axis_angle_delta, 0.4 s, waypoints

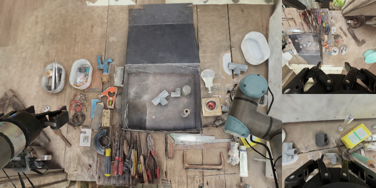R 478 -305 41, -1 -7 -100, -98 18 -1, 59. L 380 307 438, 50 1 -86, -1 100 0, 87. Camera 276 -3 1029, 24 9 -97, 3 -100 -9

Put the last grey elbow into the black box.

right position: 0.0 -0.3 -2.7; rotation: 0.00 0.00 1.00 1.0; gripper: 5.9
left gripper: 8.7
